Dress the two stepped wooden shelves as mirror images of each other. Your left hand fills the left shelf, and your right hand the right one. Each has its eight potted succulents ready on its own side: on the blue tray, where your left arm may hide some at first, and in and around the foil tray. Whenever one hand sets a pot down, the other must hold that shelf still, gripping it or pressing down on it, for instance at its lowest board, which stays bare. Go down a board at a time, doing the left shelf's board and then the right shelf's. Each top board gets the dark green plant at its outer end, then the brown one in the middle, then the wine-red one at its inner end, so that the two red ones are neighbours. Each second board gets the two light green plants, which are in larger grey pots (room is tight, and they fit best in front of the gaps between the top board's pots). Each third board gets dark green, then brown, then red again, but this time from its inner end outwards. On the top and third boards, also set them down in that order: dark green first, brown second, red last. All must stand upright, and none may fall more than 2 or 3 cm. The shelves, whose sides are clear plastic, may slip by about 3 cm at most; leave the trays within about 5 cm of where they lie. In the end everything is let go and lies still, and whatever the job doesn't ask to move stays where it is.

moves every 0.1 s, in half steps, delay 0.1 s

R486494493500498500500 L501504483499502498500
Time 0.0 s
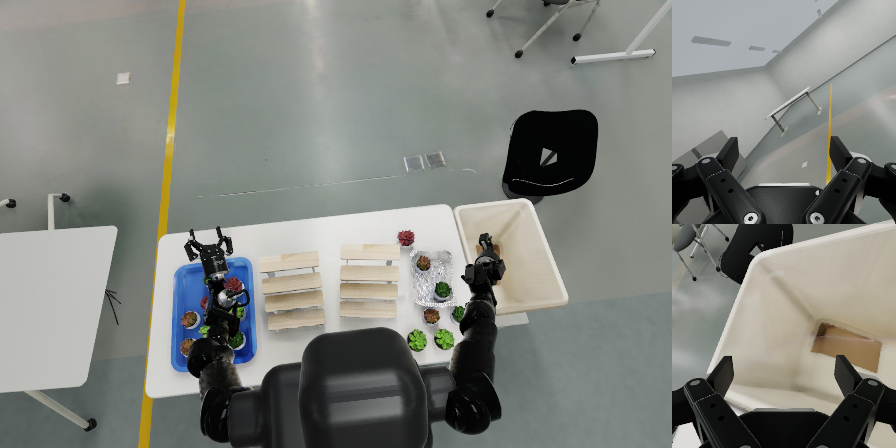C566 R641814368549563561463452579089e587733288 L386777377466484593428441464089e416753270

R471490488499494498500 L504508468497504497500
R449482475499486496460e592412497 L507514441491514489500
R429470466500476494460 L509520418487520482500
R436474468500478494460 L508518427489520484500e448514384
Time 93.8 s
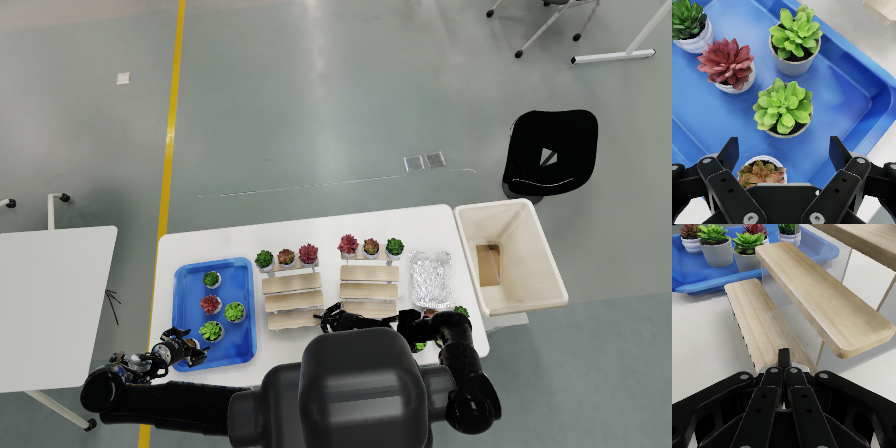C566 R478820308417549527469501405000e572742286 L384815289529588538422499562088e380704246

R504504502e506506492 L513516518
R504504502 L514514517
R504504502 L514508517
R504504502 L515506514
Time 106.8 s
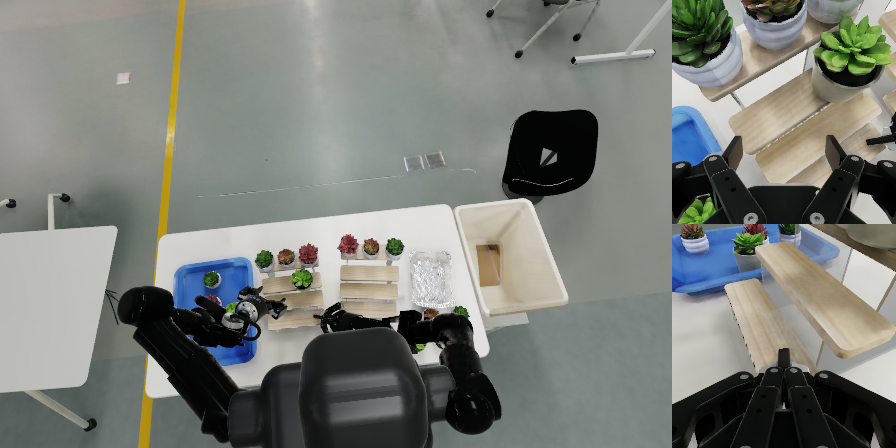C566 R478820308417549527469501405000e573743285 L444794321526581553411499545082e399690283

R504504502 L396532455522482489500
R504504502 L410528459521484490500
R504504502 L407532456521482490500
R504504502 L404538453523480490500
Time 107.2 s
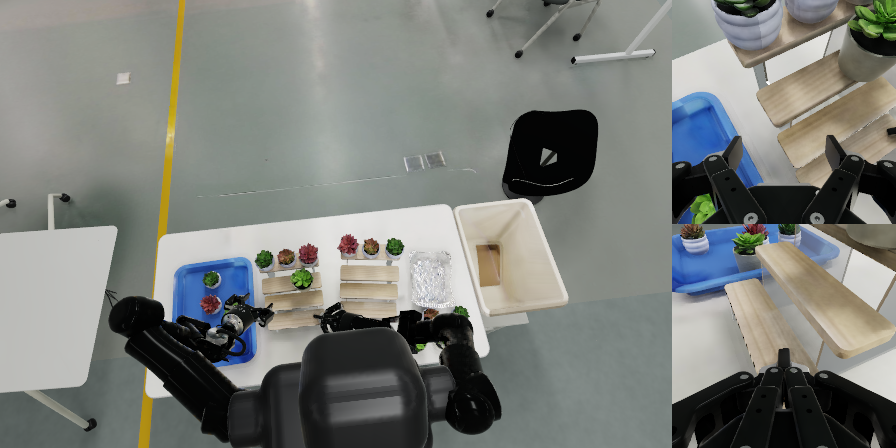C566 R478820308417549527469501405000e573743285 L435796318526575560408499540082e394695279

R504504502 L398544448528476489500
R504504502 L414538455523480490500e457576434
R504504502 L411542452525478492500e457584426
R504504502 L410544451528476492500
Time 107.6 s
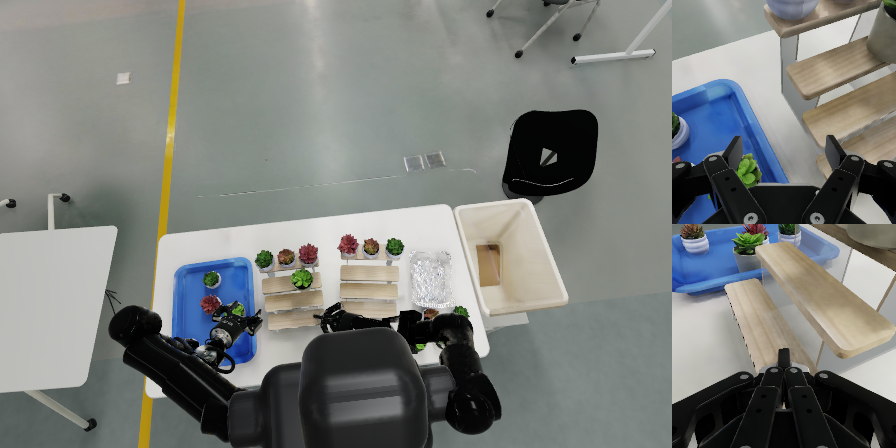C566 R478820308417549527469501405000e573743285 L424801313523567570405499532082e389704273

R504504502 L406548452528474492500
R504504502 L418542457525478495500
R504504502 L426542460522478495500e482580423
R504504502 L439540466520482496500e484574416
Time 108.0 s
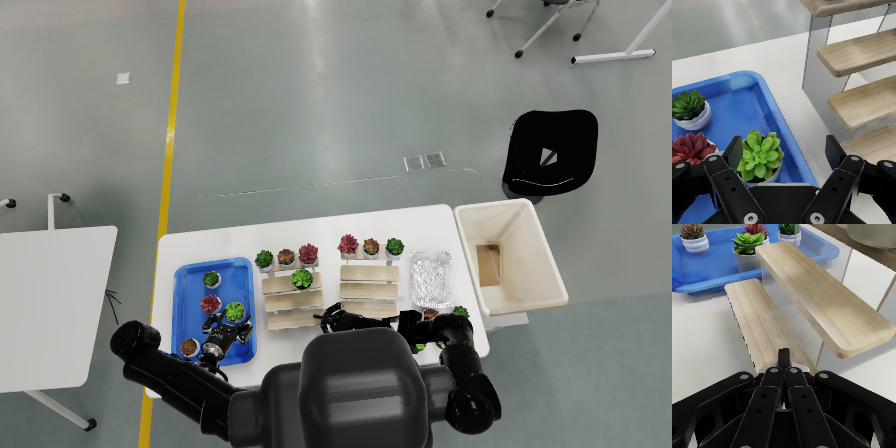C566 R478820308417549527469501405000e573743285 L415806310519560578403499525082e386713267

R504504502 L447540472517484496500
R504504502 L448536476516484497500
R504504502 L453530479513486500500
R504504502 L464526486510490499500
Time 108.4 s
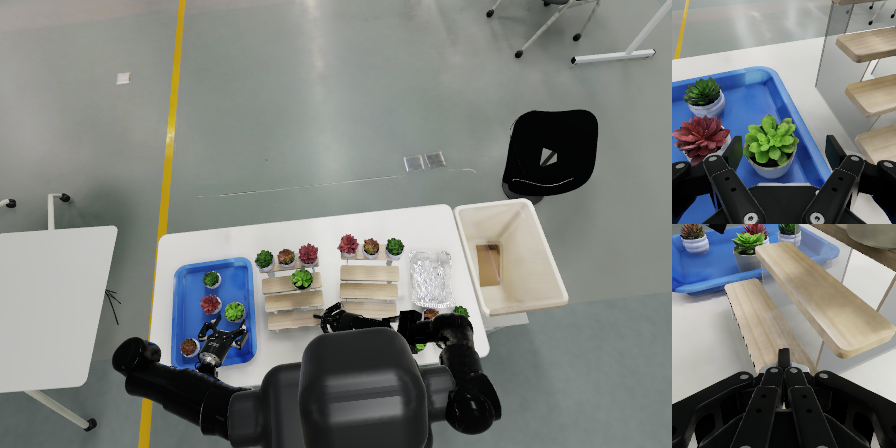C566 R478820308417549527469501405000e573743285 L410810307516554583402500519082e385721259

R504504502 L475524492507492499500
R504504502 L485522497504494499500e499526453
R504504502 L490520501e499522456
R504504502 L491520502
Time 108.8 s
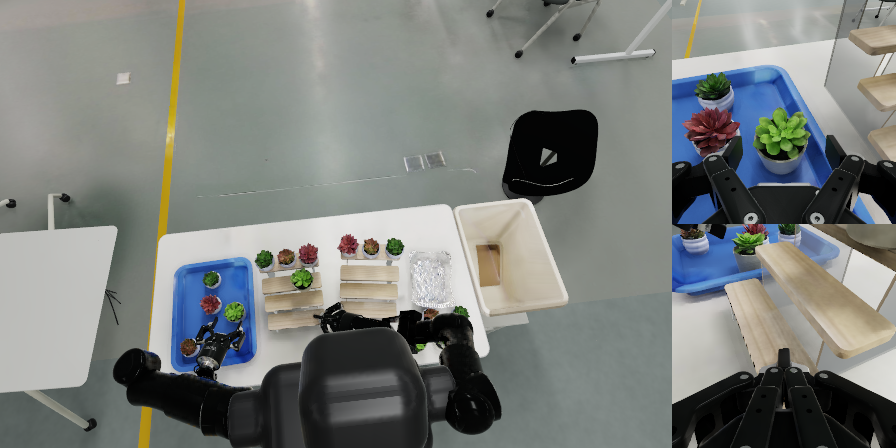C566 R478820308417549527469501405000e573743285 L407813307513550585401500516082e385725254

R504504502 L493520504
R504504502 L493518504
R504504502 L496514501e501512470
R504504502 L496510498e499510472
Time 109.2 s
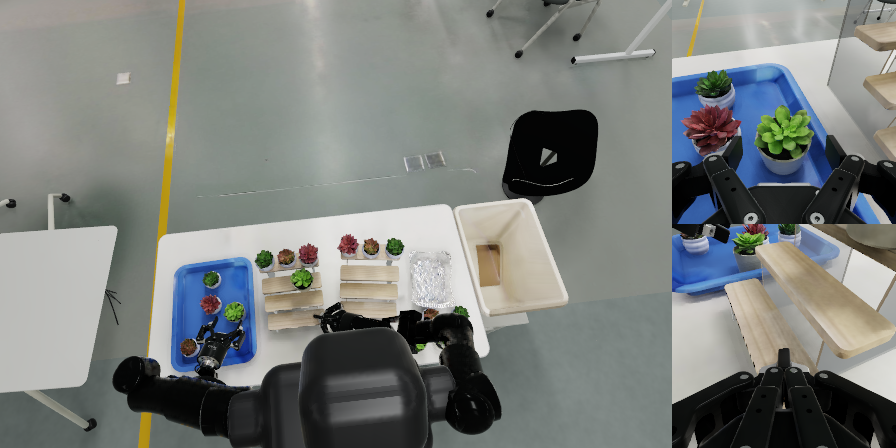C566 R478820308417549527469501405000e573743285 L407815308513550586401500515082e385727250

R504504502 L497508497
R504504502 L496504495
R504504502 L493502495
R504504502 L493502495
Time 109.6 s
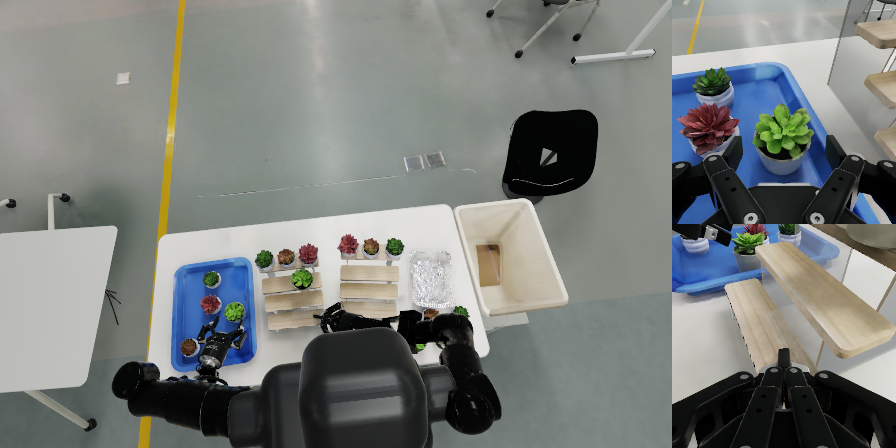C566 R478820308417549527469501405000e573743285 L407816308513550586401500515082e385728248

R504504502 L495500497
R504504502
R504504502
R504504502
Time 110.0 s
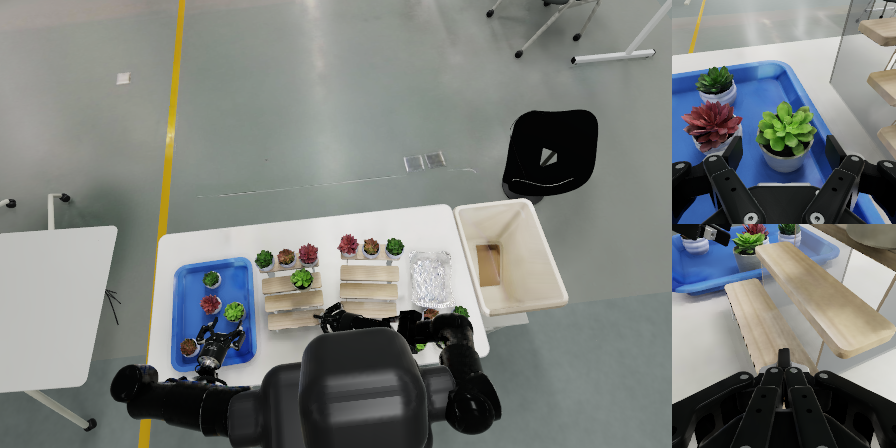C566 R478820308417549527469501405000e573743285 L406816307512550586401499514082e385728247

R504504502
R504504502
R504504502
R504504502
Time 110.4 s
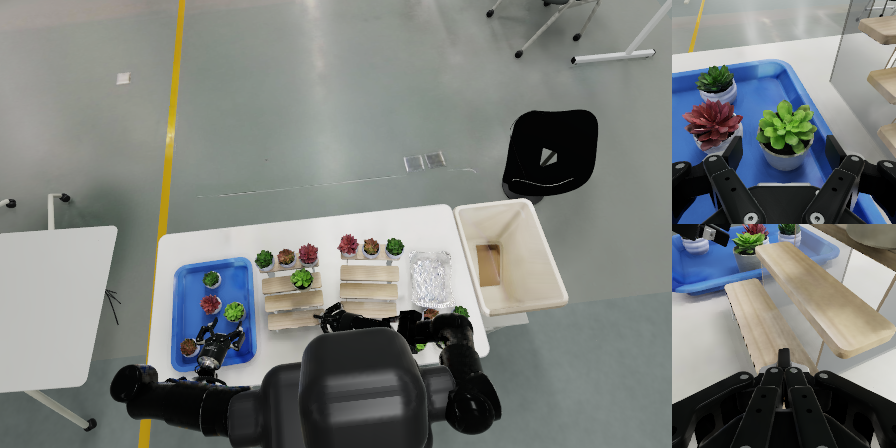C566 R478820308417549527469501405000e573743285 L406816307512551585401499514082e384727247

R504504502
R504504502
R504504502
R504504502
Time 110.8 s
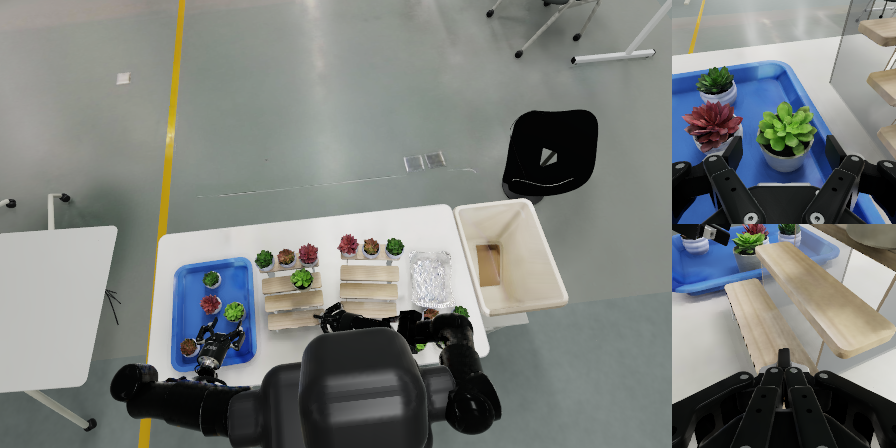C566 R478820308417549527469501405000e573743285 L406816307512550586401500514082e385728248

R504504502
R504504502
R504504502 L505514512
R504504502 L505528522
R504504502 L507540533
R504504502 L507548539e525550495
R504504502 L507546539e523550490
R504504502 L506544534
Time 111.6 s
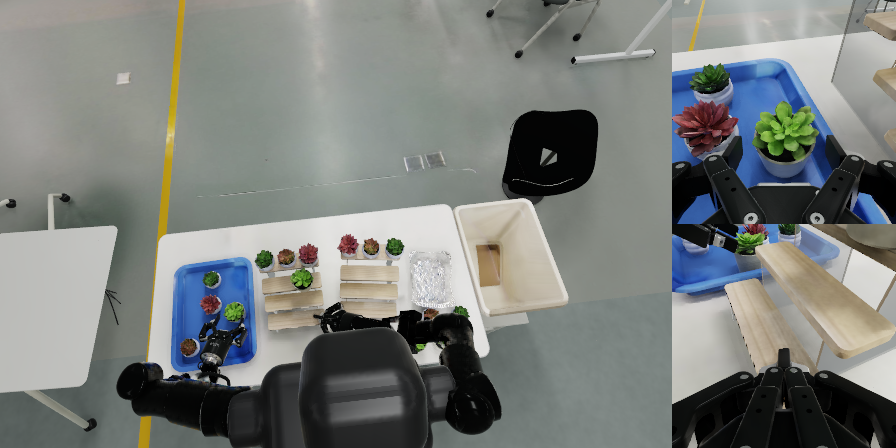C566 R478820308417549527469501405000e573743285 L407819311512550586401500514082e386731249

R504504502 L504538526
R504504502 L503532521
R504504502 L500526516
R504504502 L500522513e513524484
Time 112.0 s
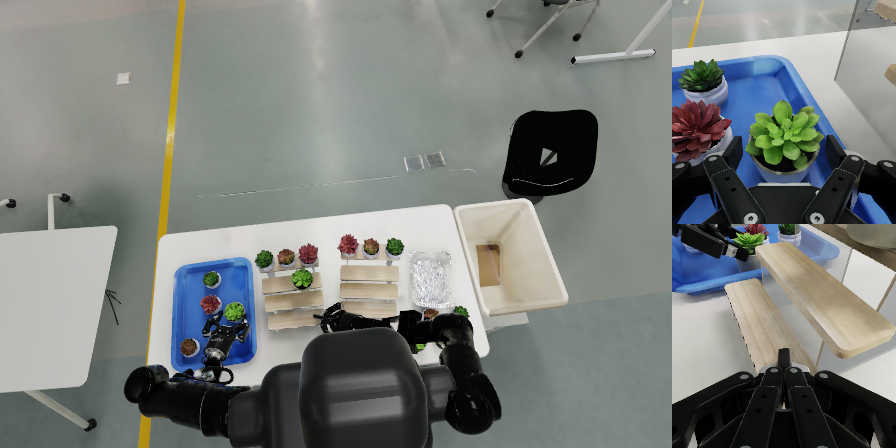C566 R478820308417549527469501405000e573743285 L408823315512550586401500514082e389736248

R504504502 L499516508e510520484
R504504502 L498512504
R504504502 L500508500500500500483
R504504502 L500506500500500500483
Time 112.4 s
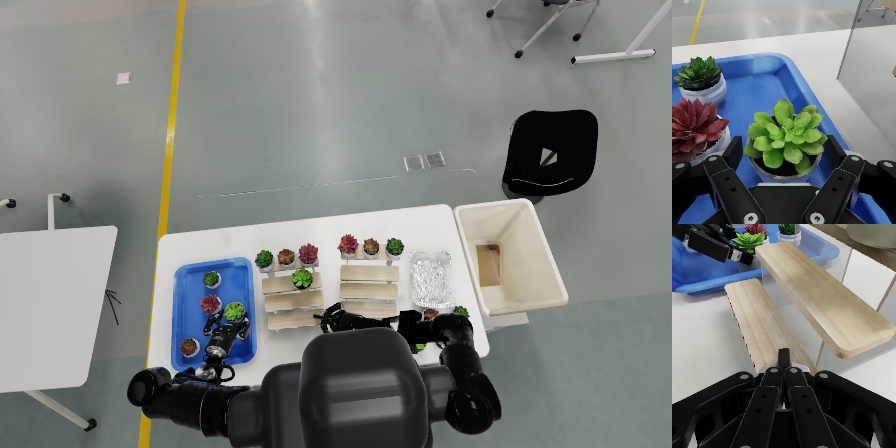C566 R478820308417549527469501405000e573743285 L408825316512550586401500514080e389737247

R504504502 L500504497500500500488
R504504502 L500504497500500500495
R504504502 L500504497498500501495
R504504502 L500504497498500501495
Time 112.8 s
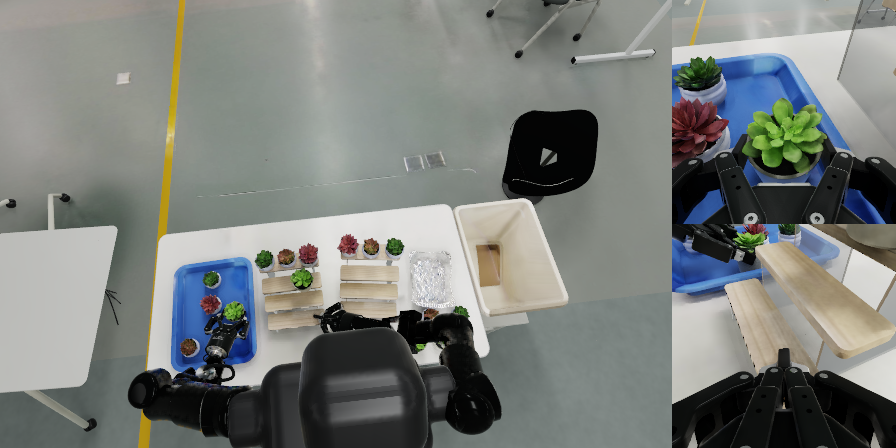C566 R478820308417549527469501405000e573743285 L408825316512549586401500514070e390738246

R504504502 L500486497498502501488
R504504502 L500470497
R504504502 L506442495
R504504502 L510414497501506502490
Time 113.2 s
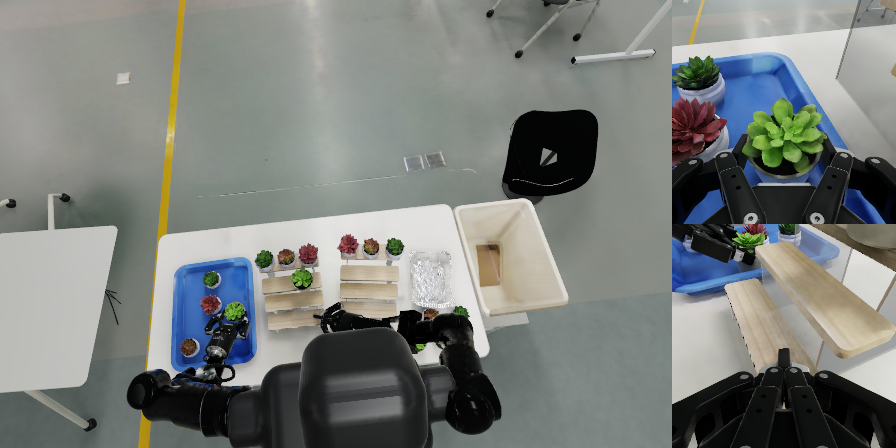C566 R478820308417549527469501405000e573743285 L408824315512550586401500514070e389737245

R504504502 L526382496501512502490
R504504502 L540358495501516502490e451382476
R504504502 L559340495501522502490e454368474
R504504502 L550366497501518502490
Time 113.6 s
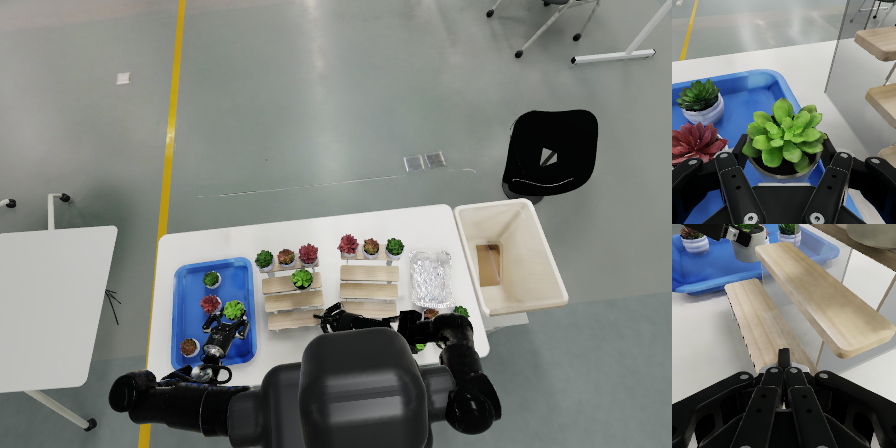C566 R478820308417549527469501405000e573743285 L411814315516551585402500518070e384728244

R504504502 L561356500503522500490
R504504502 L580358508503524500490
R504504502 L600350515503526500490
R504504502 L584380515503522500490
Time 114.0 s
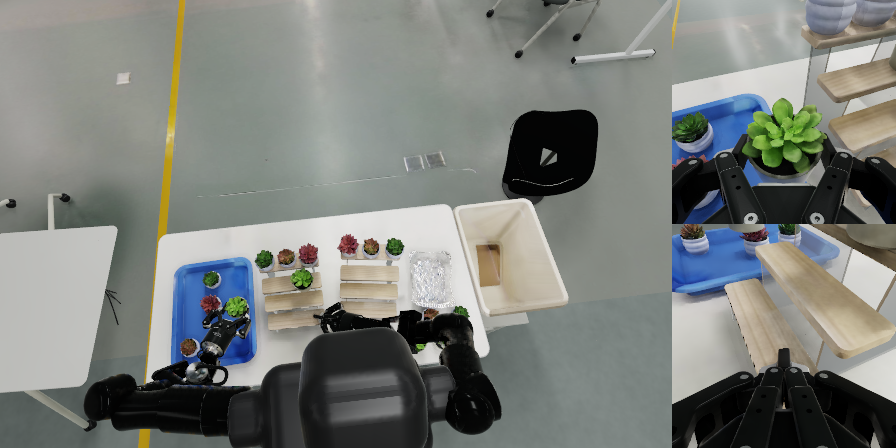C566 R478820308417549527469501405000e573743285 L419797315524550583404500528070e381715242

R504504502 L589402521501520502490
R504504502 L592422527501518502490
R504504502 L597432533501516502490
R504504502 L606448541501512502490
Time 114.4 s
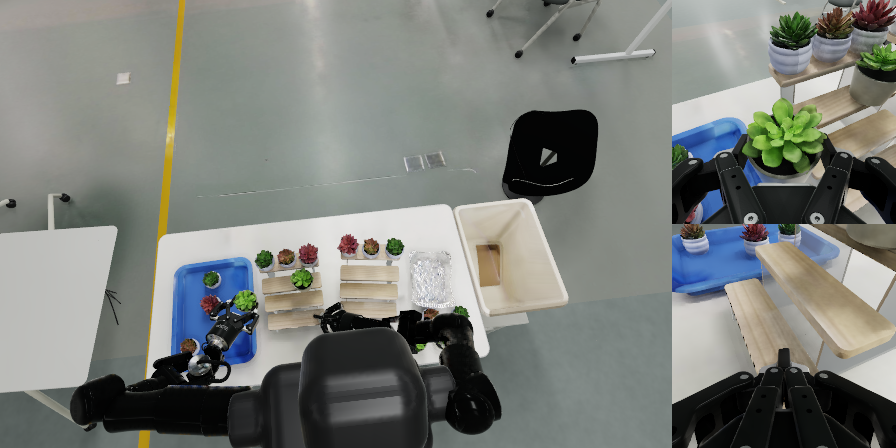C566 R478820308417549527469501405000e573743285 L428787317530550581406500534070e380710242

R504504502 L606460544503510500490
R504504502 L604470545502508499490
R504504502 L591478538502506499490
R504504502 L577488537e513554531
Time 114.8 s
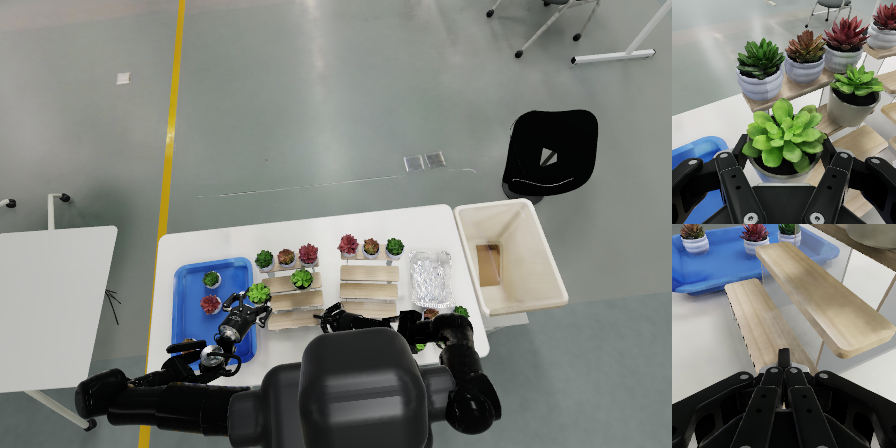C566 R478820308417549527469501405000e573743285 L439783322533550580408499538070e380712245

R504504502 L563496533e515554527
R504504502 L553502531
R504504502 L542506525
R504504502 L531506521
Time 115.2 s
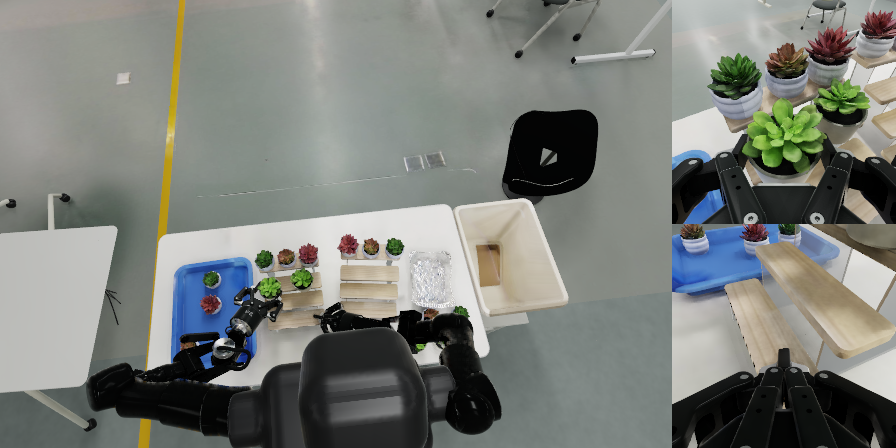C566 R478820308417549527469501405000e573743285 L447783326534550580408499540070e382718249

R504504502 L521510516
R504504502 L515510514
R504504502 L509512513e509528498
R504504502 L505514512e509526495
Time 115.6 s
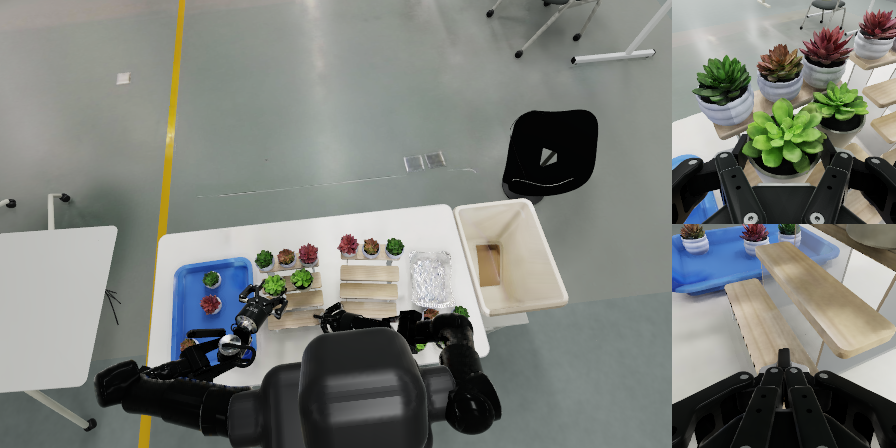C566 R478820308417549527469501405000e573743285 L450784328534550579408499540070e383722250

R504504502 L503514510
R504504502 L502512509
R504504502 L502508506
R504504502 L501506504
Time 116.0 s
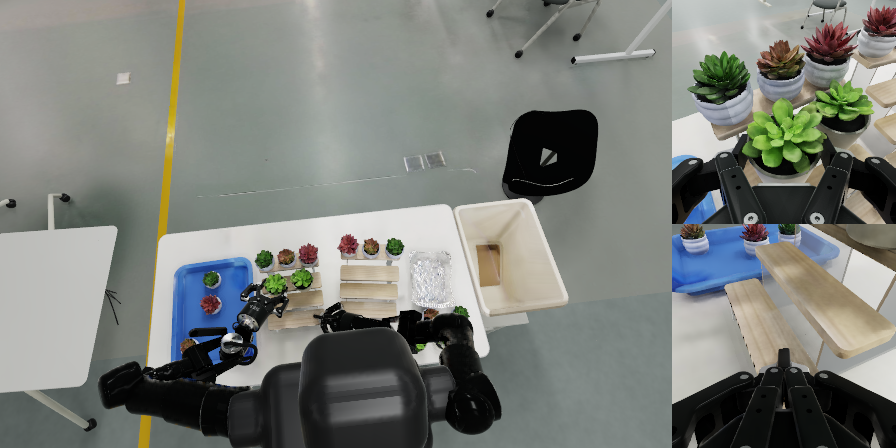C566 R478820308417549527469501405000e573743285 L450786329534550580408499540070e384724250

R504504502 L503502503
R504504502
R504504502
R504504502
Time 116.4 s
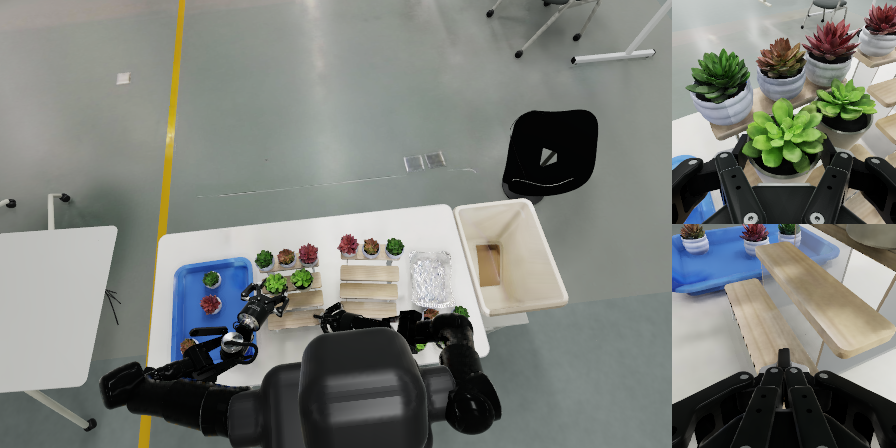C566 R478820308417549527469501405000e573743285 L450786329534550580408499540070e384725250

R504504502
R504504502
R504504502 L500504506
R504504502 L500510513
R504504502 L500514516
R504504502 L500516516
R504504502 L499516511
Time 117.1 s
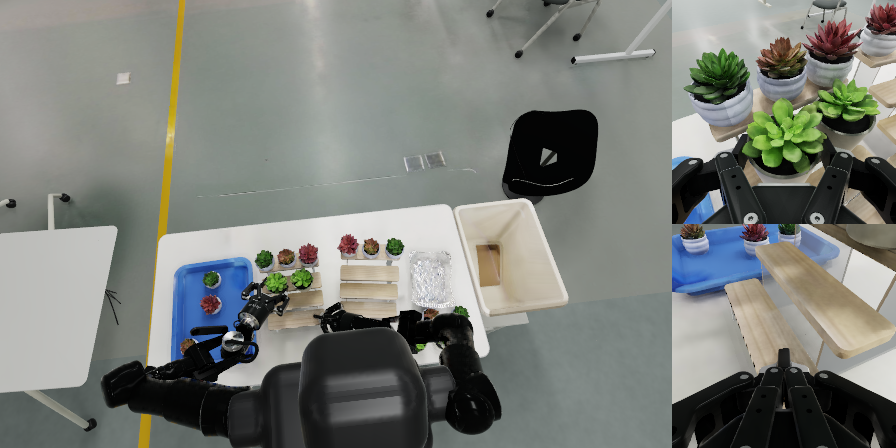C566 R478820308417549527469501405000e573743285 L450787330534550580408499540070e384726250

R504504502 L501514507e508520493
R504504502 L501510504e505516490
R504504502 L500506503
R504504502 L498504501500498500514
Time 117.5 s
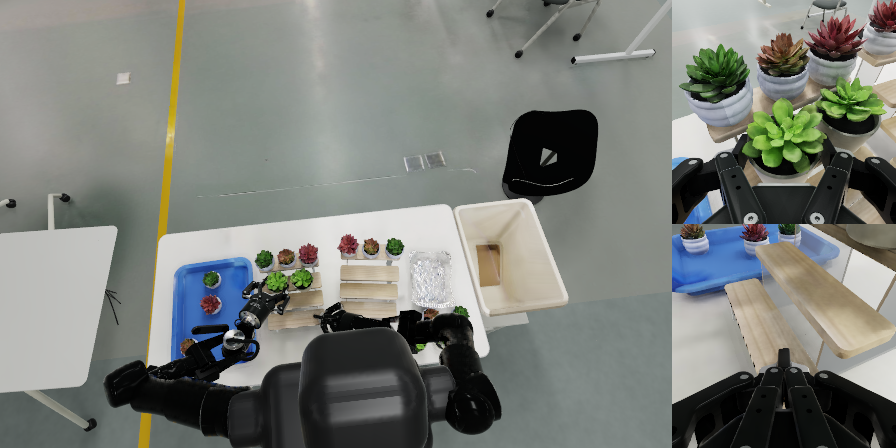C566 R478820308417549527469501405000e573743285 L451789332534550580408500540070e385728250

R504504502 L497504500500498500507
R504504502
R504504502
R504504502
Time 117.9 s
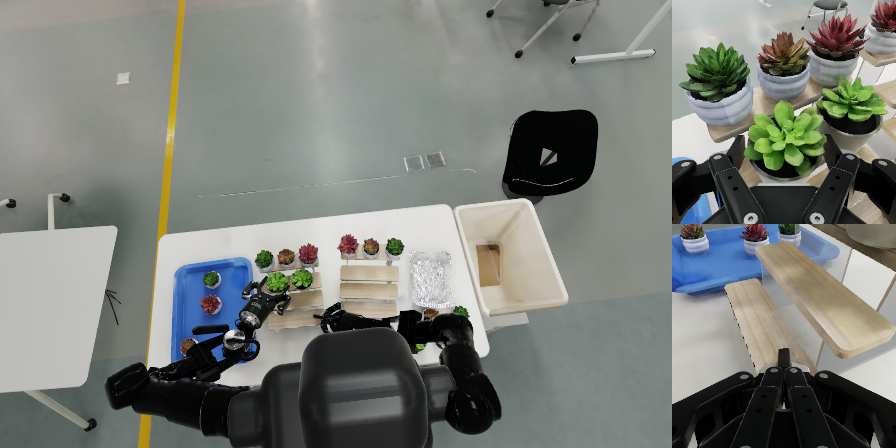C566 R478820308417549527469501405000e573743285 L451789332534550580408500539077e385729250

R504504502
R504504502
R504504502 L498488491
R504504502 L493476482
R504504502 L490464467
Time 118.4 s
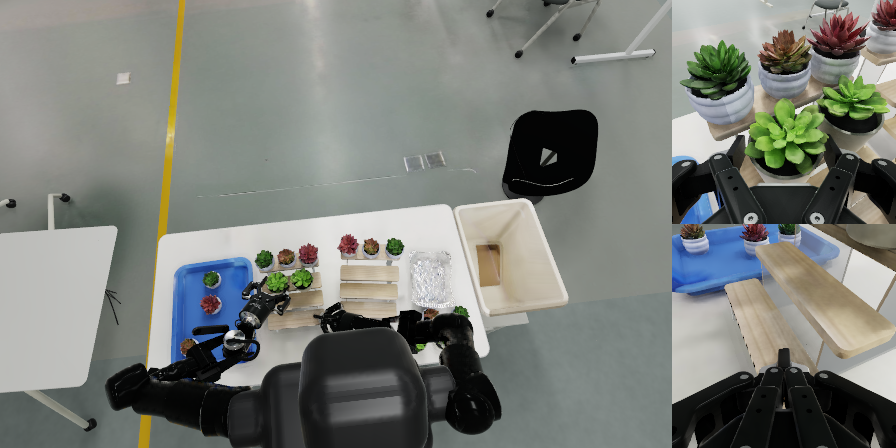C566 R478820308417549527469501405000e573743285 L450789331534550580408500539077e385728249

R504504502 L487458454
R510488499 L488466434502506499500
R514474498 L494476416502510499500
R529456494499504496500 L509498403502516499500e487470442
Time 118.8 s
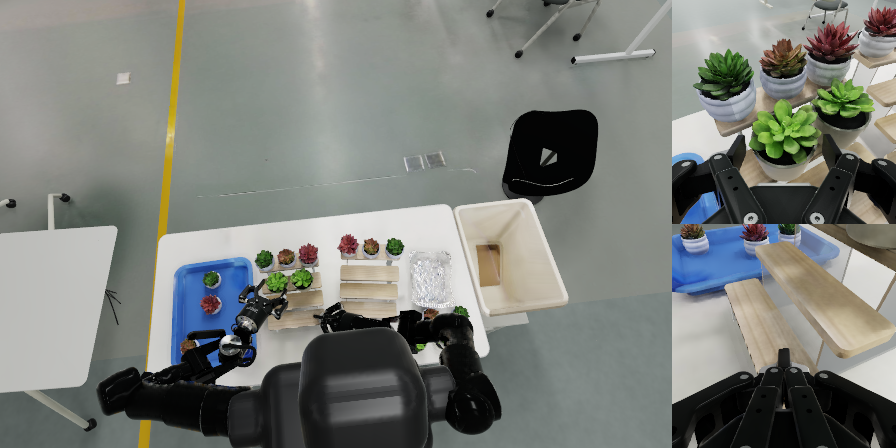C566 R478820308417549527469501405000e574743285 L449785327534549580408499539077e383725246

R539438490499504496500 L525514394502520499500e493486446
R532442491 L526516414502518499500
R554446486498506494500 L544524425500520500460
R572454483497510490500 L562532434496522501460
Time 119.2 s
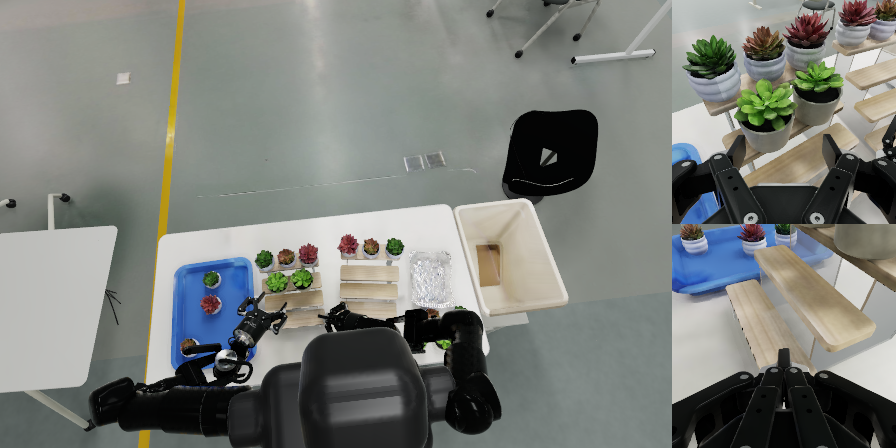C566 R482815308419551528468501405000e579739286 L450786317539549578411499545071e382723241

R581460481495512488500 L570538440494524502460
R595466479495514485540 L586544453491526505460
R605472475494516484540 L596548465490528506467
R615476475493518482540 L606550473488530508483e531572518
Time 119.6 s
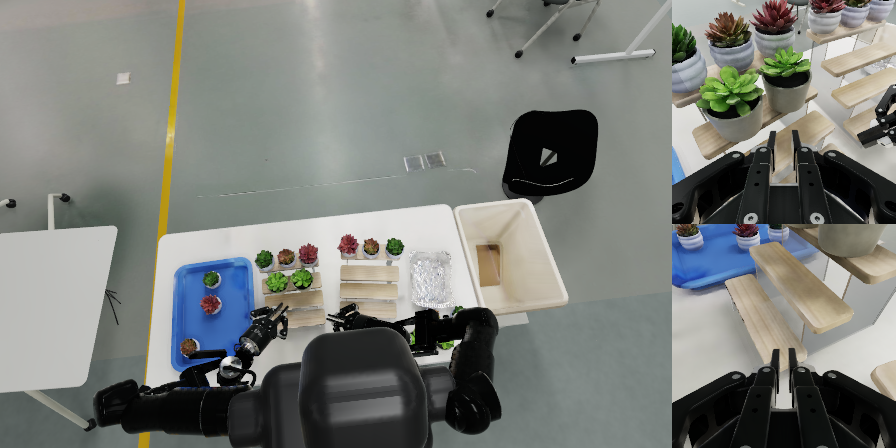C566 R491811306423555531464501407020e587735286 L458790310545551574415499552009e383726240

R592482479494514487540 L588540483490524506500e529562512
R597484478493516485540 L590540491490524506500
R603488475491516484532 L594540499489524509500
R613490472490518482516 L603544504488526510500
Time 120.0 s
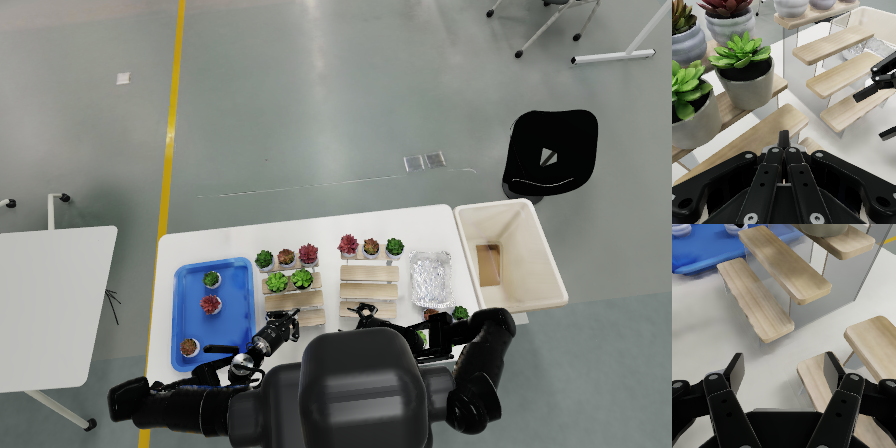C566 R504809303429561534458501409083e596729284 L469796308551556566421499561000e387734243

R593494476491516487505 L585534507489522509500
R597496475490516485500e559462465 L589534511489522509500
R603496475490518485500e560460459 L594536514488522510500
R613496472489520484500 L602540518486524512500e569566562
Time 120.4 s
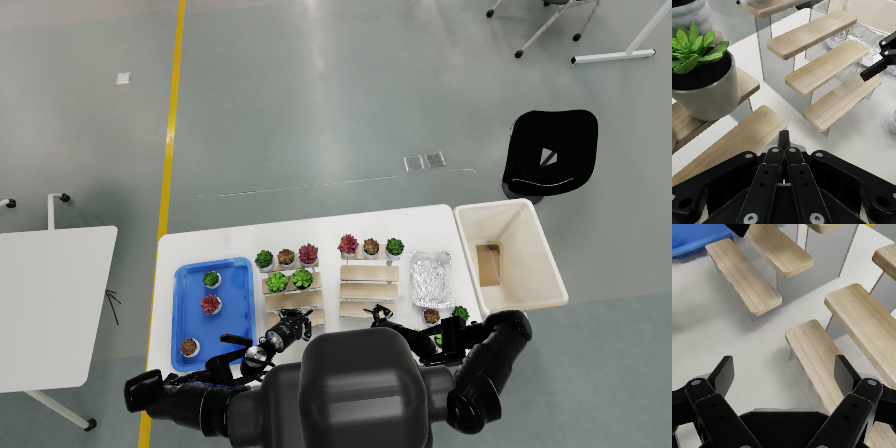C566 R516809301435567536452501412088e603725281 L479800309554560559426499568000e392741247

R591494480491516487500 L585532514488520510500e559554550
R595496479490518485500 L590534515488518513500
R600496478490518485500 L592536521488518513500
R611498476487520485500 L602540523485518516500
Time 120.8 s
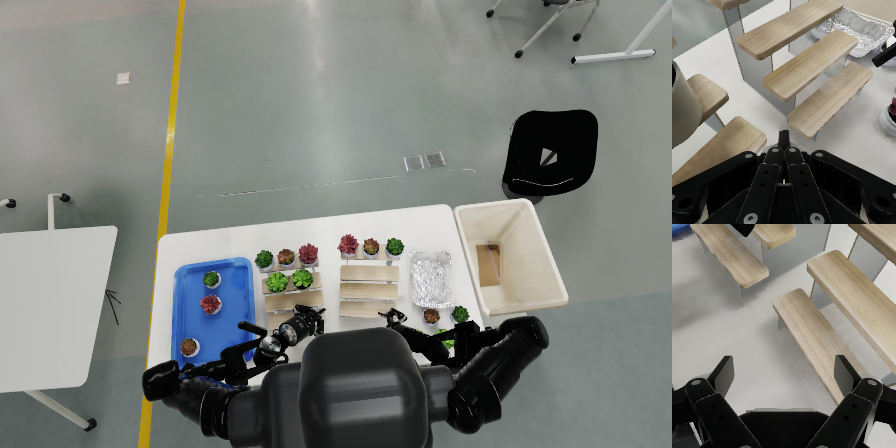C566 R527808299442572538447502415088e609720277 L489805311555566552432499573000e399747254

R591498477488516486500 L584532521488516513500
R598500474488518486500 L579532519488514513500
R602500471485518486500e539452456 L577534519489512515500
R613502469484520485500e541446452 L578538520489512515500e578512578
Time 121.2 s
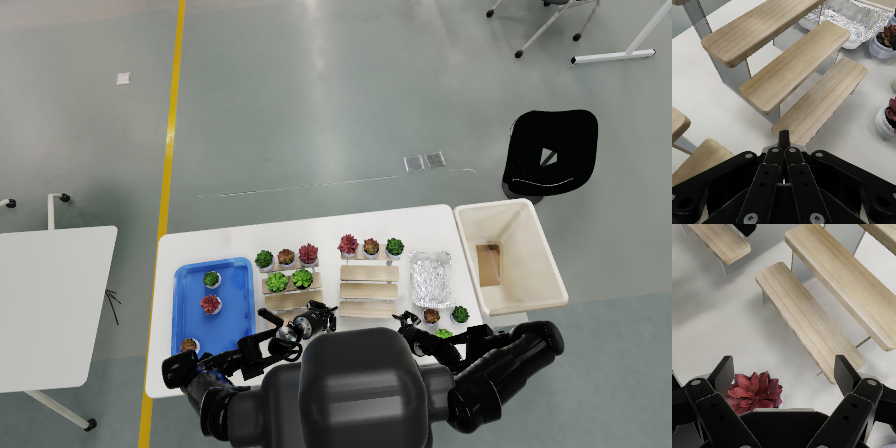C566 R537808297448576539442502418088e613715274 L498808313554571546436500577000e407752260

R591502474487516488500 L564530516492508512500e562502573
R594500477487518488500 L552532511493508511500
R600502475487518488500 L539534509494506508500
R608502473485520486500 L532536507495506507500
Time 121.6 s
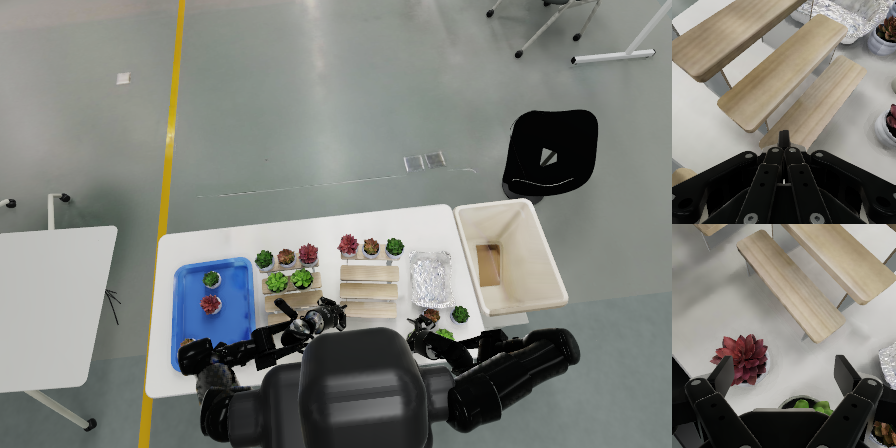C566 R550809294456581537437501422088e618709269 L505813315552575541438500579000e414753267

R588502477488518489500 L524530506497504505500
R593502476488518489500 L517526504e520490533
R600506472485520489500 L513524502e515490530
R610508472484520487500 L508524501
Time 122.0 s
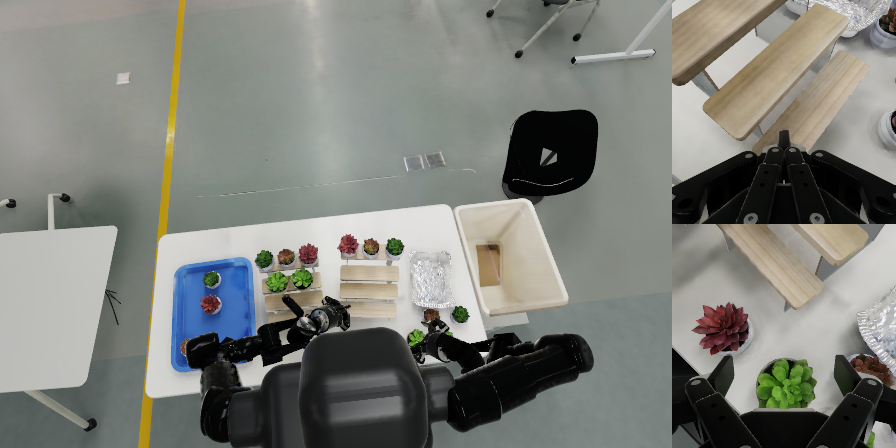C566 R561809292462585536432501427088e620704265 L508816315551577539439500580000e418753270

R593506476487518490500 L505520503
R597510475485518489500 L503516503
R600512475485520489500 L501514502
R603514475485520489500 L501512502
